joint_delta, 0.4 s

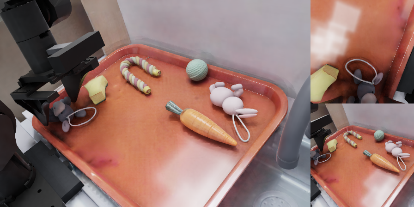R joints 30 82 38 -56 8 102, 133 100 27, -9 -21 -97, -94 -30 16, 74. Camera 45 -373 347, 41 63 -66, 69 -69 -24

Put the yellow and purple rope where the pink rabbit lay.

R490448584376498493499
